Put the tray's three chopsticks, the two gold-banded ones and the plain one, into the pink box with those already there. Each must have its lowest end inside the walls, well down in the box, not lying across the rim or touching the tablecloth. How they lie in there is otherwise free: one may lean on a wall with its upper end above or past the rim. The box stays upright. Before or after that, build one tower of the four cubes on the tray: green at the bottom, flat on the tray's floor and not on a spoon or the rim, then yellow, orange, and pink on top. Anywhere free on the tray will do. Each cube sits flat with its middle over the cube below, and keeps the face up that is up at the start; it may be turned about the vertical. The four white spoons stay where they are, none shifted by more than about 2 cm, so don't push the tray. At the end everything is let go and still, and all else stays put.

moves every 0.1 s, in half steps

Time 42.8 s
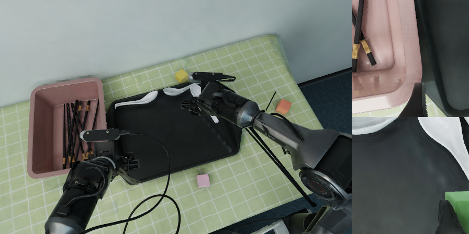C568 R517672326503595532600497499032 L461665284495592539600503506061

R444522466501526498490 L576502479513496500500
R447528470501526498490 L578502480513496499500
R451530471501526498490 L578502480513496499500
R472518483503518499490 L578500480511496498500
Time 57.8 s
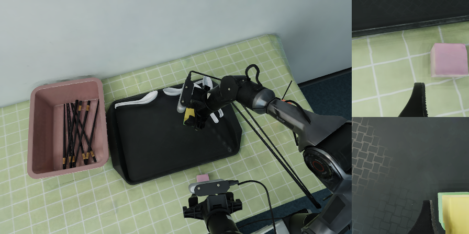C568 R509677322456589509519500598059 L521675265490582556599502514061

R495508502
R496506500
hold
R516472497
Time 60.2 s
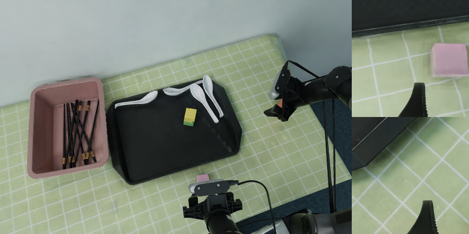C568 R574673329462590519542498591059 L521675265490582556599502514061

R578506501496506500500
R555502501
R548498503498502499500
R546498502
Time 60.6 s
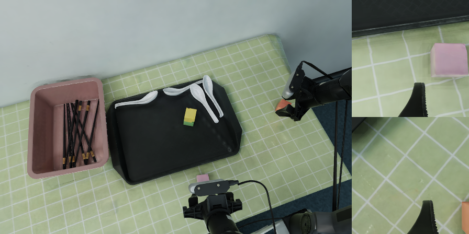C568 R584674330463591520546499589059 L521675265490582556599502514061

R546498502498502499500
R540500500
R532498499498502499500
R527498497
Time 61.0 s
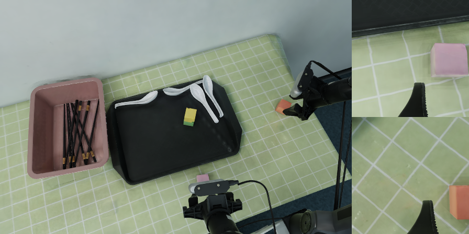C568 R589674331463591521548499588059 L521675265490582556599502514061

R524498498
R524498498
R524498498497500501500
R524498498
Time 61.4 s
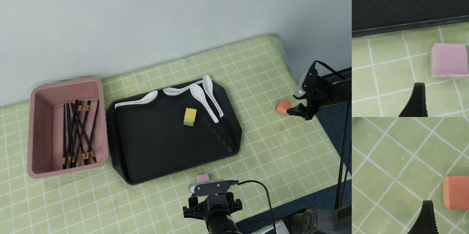C568 R593675331463591521549499587059 L521675265490582556599502514061

R518496498
R511496498
R506496496
R506496496
R506496496
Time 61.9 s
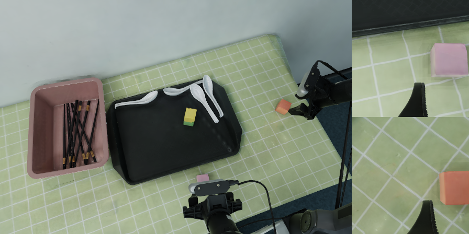C568 R594675331463591521549499587059 L521675265490582556599502514061

R506496496
R504496495
R503498497
hold
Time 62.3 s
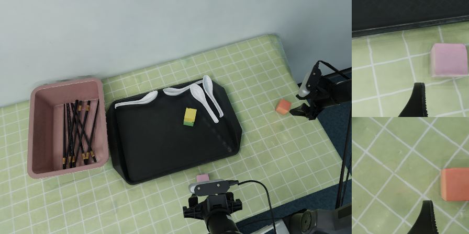C568 R594674331463591520548500587059 L521675265490582556599502514061

hold
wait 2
R487522512
R473542526
R471558532
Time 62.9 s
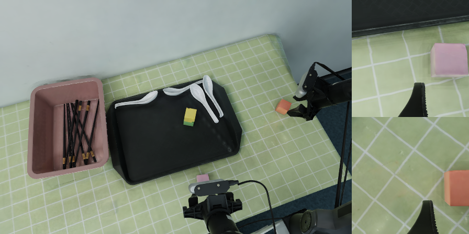C568 R594677331462591518548502588059 L521675265490582556599502514061

R470562534
R482558525
R489558513
R492540504
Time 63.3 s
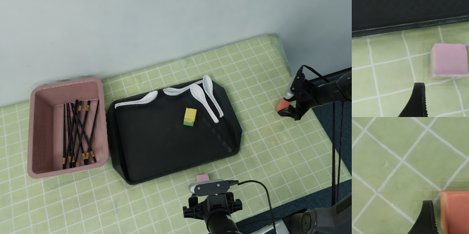C568 R591688335463591519548501588059 L521675265490582556599502514061

R493522502
R493508502501502498460
R494504500501502498460
R496504500500504500460
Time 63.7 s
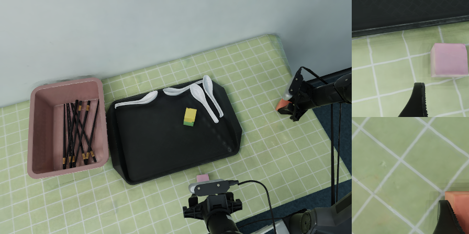C568 R591689335463591520548500588034 L521675265490582556599502514061

R496504500500504500467
R496504499500502500468
R496502499500502500468
R485470494
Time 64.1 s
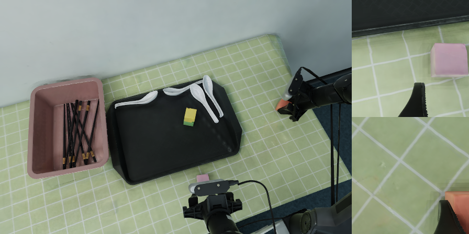C568 R590689335464591520548500587033 L521675265490582556599502514061

R474440488
R456432486500496500490
R445438482498490499490
R433456479497488501490
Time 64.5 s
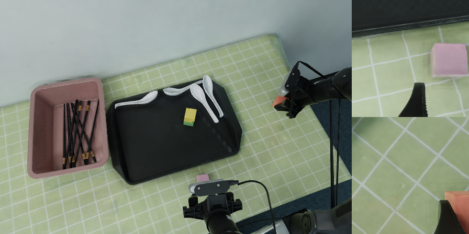C568 R584681335464591521548499588033 L521675265490582556599502514061

R427468477497488501490
R426472477498488499490
R425474478498488499490
R427474479498488499490
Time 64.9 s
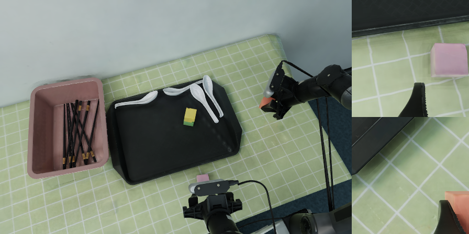C568 R570676331462591518541500591033 L521675265490582556599502514061

R428474482500488500490
R429472480500488500490
R428472482501488498490
R428472482499488497490
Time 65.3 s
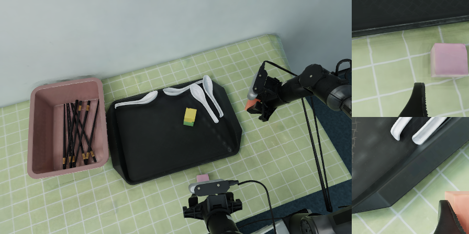C568 R557673328461591514535500594033 L521675265490582556599502514061

R427472484501488498490
R428466488503488499490
R427464490502488501490
R427464490502490501490
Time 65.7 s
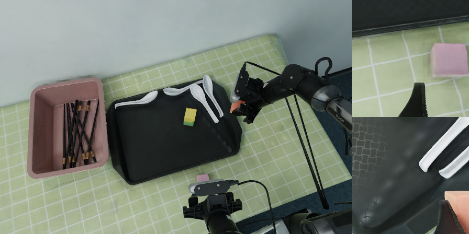C568 R544670325461591512529501596033 L521675265490582556599502514061

R425466489503490499490
R426468487503488499490
R431470489501488498490
R453478493501492498490
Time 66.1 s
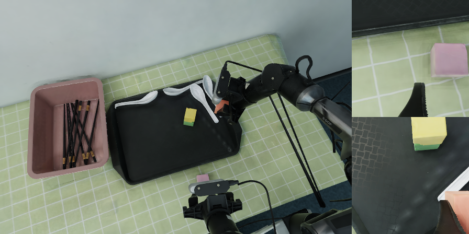C568 R531666322460591510523500597033 L521675265490582556599502514061

R463482497501494498490
R465484496501494498490
R467484498501494498490
R471486498501494498490
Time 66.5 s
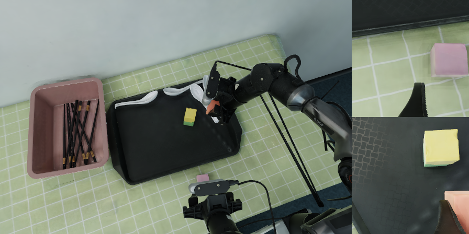C568 R525664321460591509521500598033 L521675265490582556599502514061

R477488500
R482488502501496498490
R484488503
R485488501500496500490
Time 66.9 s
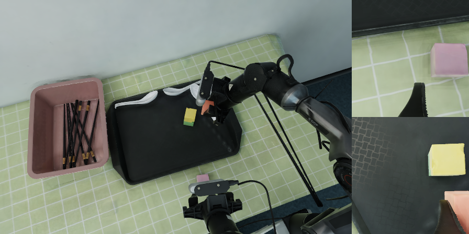C568 R522663321460591508519500598033 L521675265490582556599502514061

R485490501
R485490501501496498490
R490490503
R496490505
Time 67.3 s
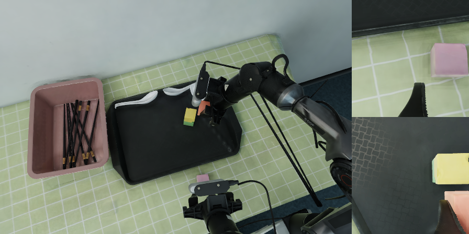C568 R519663320460591507518500598033 L521675265490582556599502514061

R502492505
R502494505
R502494505
R502494505
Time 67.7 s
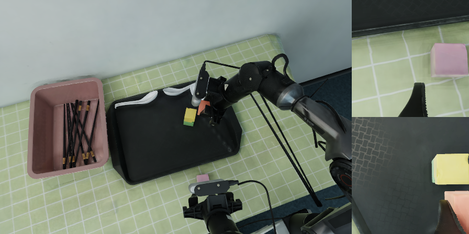C568 R519662320460591507518500598033 L521675265490582556599502514061

R502494505
R501496503
hold
hold
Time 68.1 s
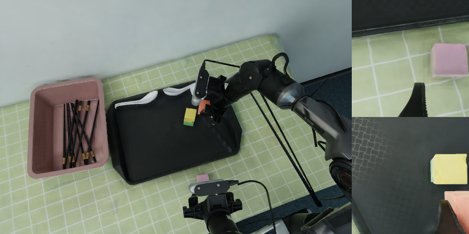C568 R519662320460591507517499598033 L521675265490582556599502514061

hold
R480508503
R459516506
R448526508
R445530509501502503490
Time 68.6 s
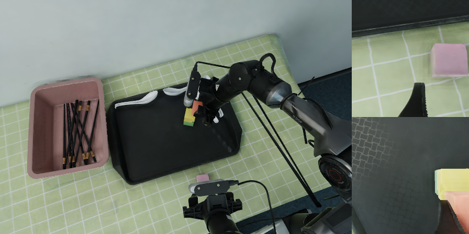C568 R514664320461592506517501599033 L521675265490582556599502514061

R460530511
R474528512
R486526510
R492524505
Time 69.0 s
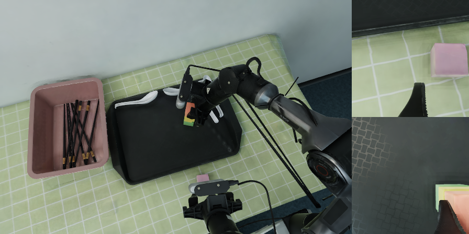C568 R510670322461592507517500598033 L521675265490582556599502514061

R495518502
R497512501
R498508499500502500528
R498506499500502500528
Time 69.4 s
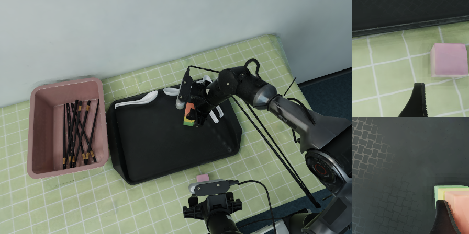C568 R509671322461592507518500598046 L521675265490582556599502514061

R498506499499502502522
R498504499
hold
hold
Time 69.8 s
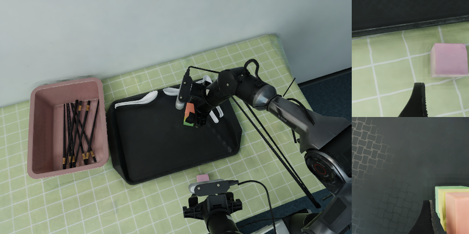C568 R509672322461592507519500598059 L521675265490582556599502514061

hold
L499514519
L499526538
R513472499 L498538552
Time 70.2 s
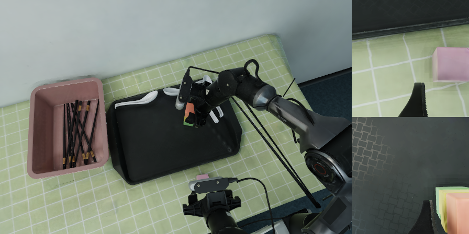C568 R509672322460591507519500598059 L521677267489582556599504515061

R527446495 L497542559
R524450494 L502528541
R533440493 L505524527
R536428494 L505526521
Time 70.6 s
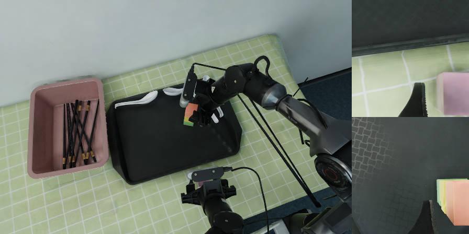C568 R512665320460591507518501598059 L520683273488582556599504515061

R539420498 L504530518
R550426491503504499500 L504536512
R562436483503510499500 L503540510
R571464471501520496500 L502530505
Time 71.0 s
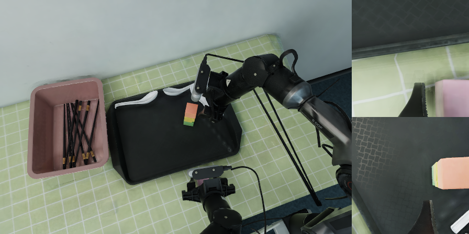C568 R519653319459591509521500598059 L521688275489582556599503514061

R577490465500526496500 L499518502
R578510463499530497500 L497508501500500500460
R576514468501532498500 L497506501500500500460
R573514470503532499500 L496506500500500500460
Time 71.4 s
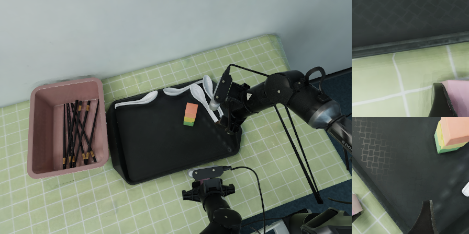C568 R531655311462592513536501593059 L521689276489582557599503514033

R573512470504532500500 L496506499500500500468
R571512471504532500500 L495476507498500499468
R568512472504532500500 L494448517498502499468
R550508480503524499500 L496442518
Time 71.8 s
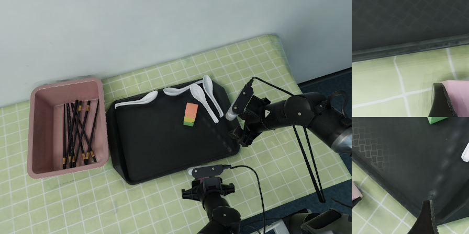C568 R541658305465592520551501586059 L521687277490582556599503513033

R553508479503524499500 L490432533503504499490
R560512476503526499500 L484430543502508501490
R565514473503528499500 L480430554502512501490
R564514472503528497500 L478432560500514500490
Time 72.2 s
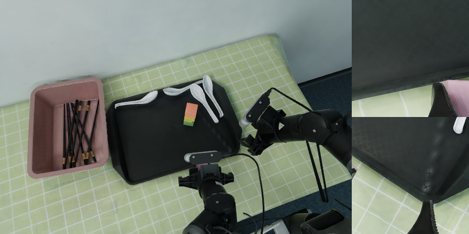C568 R550660300468592524563501578059 L518678284493582557600503508033

R542506486503518497500 L480436561500516500490
R525500496503510499500 L481438561500518500490
R511496504 L484438560501518498490
R507496505 L484436560501518498490
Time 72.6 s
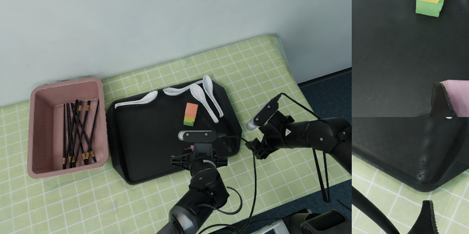C568 R553661298471592526567500574059 L514670294497583556600504500033

R505496504 L484436560503518499490
R505496504 L485438558503518499490
R505496504 L488456538500512500490
L490464533498512499490
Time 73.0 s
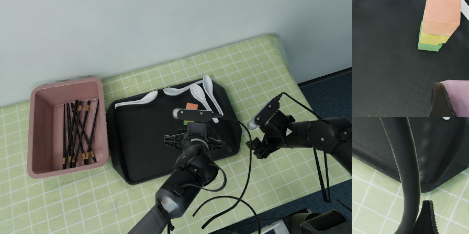C568 R554661299471592527568500573059 L512661303502582557600503492033

L491472529498510499490
L493472530498512499490
L493476525500508500490
L494478521500508500490
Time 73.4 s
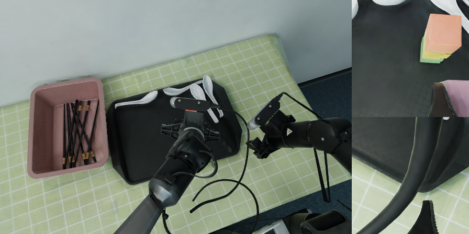C568 R554661299471592527568500573059 L510658308505582557599503487033

L496482516500506500490
L497482514
L498482512498506499490
L500484513
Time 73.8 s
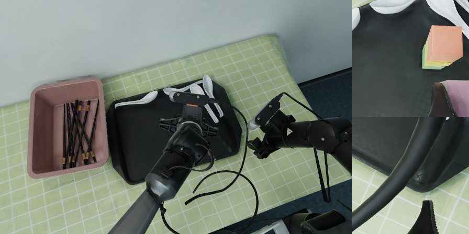C568 R554661299471592527568500573059 L509656310507582556599503484033

L497484514
L498486510500504500490
L500488506
L501490503
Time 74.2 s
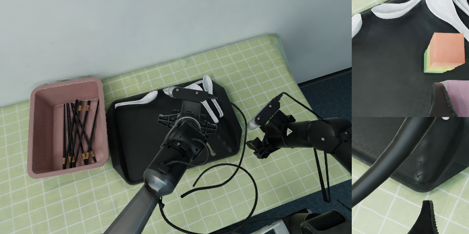C568 R554661299471592527568500573059 L509655312507583556598503483033

L502492501
L503492499
L503492499
L504492501
L502494501
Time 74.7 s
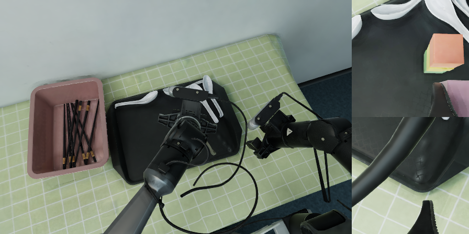C568 R554661299471592527568500573059 L509655312507583556598503482033

L502496501
hold
hold
L505504526
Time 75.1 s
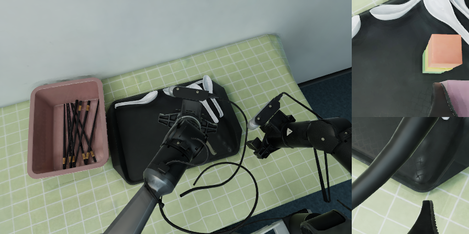C568 R554661299471592527568500573059 L509654313508583556598503482033

L512510549
L513518567
L514524571498502499490
L510532553
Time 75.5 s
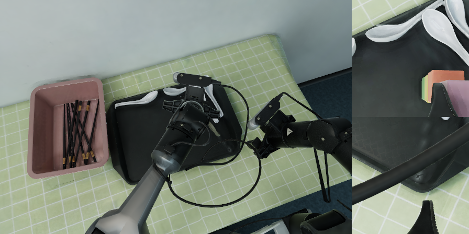C568 R554661299471592527568500573059 L512657324509582556598502482033

L506536534
L504538517
L504534508
L503520503
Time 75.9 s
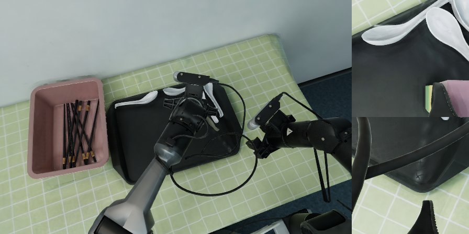C568 R554661299471592527568500573059 L511663326508583554598502482033

L503510503
L503504503503500499528
L504502501503500499528
L504502501502500501522
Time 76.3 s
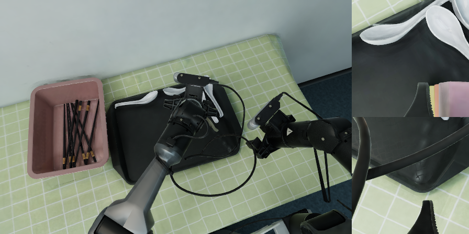C568 R554661299471592527568500573059 L511664326508583554598502482057

L503500503
L503496503
L504496501
hold
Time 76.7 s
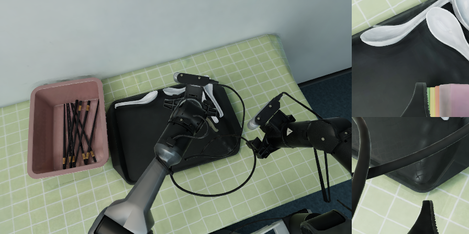C568 R554661299471592527568500573059 L511664327508583555598503482059

L499472480
L496444460
L492428446
L492424441
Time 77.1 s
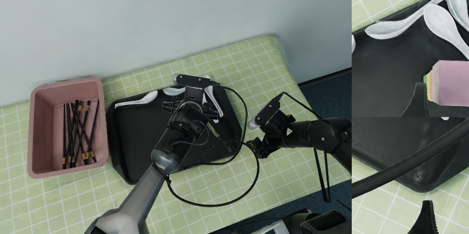C568 R554661299471592527568500573059 L511656321508583556598503481059

L488432440
L488442440
L490464458
L492484476
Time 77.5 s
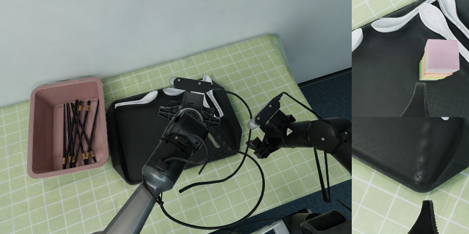C568 R554661299471592527568500573059 L510647314509582557598502481059

L493498489
L495504492
L494502493
L494502493
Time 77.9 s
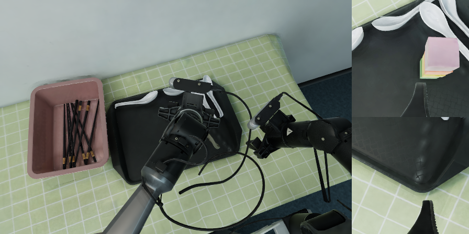C568 R554661299471592527568500573059 L510647313509582556598502481059

L496500494
L497500497
hold
hold
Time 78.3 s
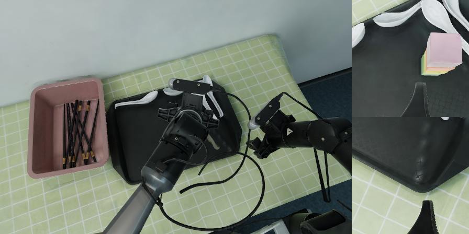C568 R554661299471592527568500573059 L509647312508583555598503482059

hold
hold
hold
hold
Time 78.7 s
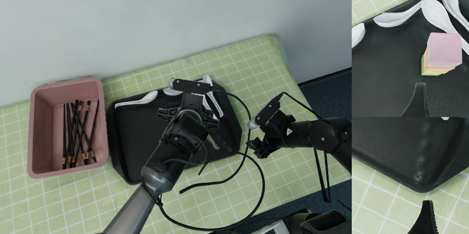C568 R554661299471592527568500573059 L509647312508583555598503482059

hold
hold
hold
hold
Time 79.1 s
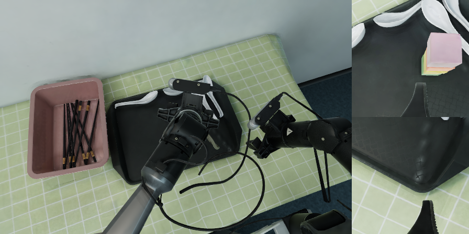C568 R554661299471592527568500573059 L509647312508583555598503482059

hold
hold
hold
hold
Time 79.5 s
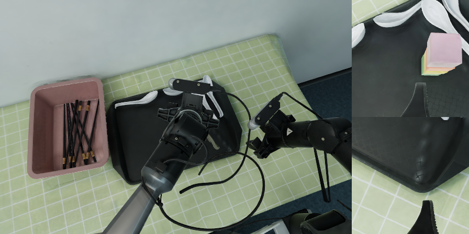C568 R554661299471592527568500573059 L509647312508583555598503482059

done
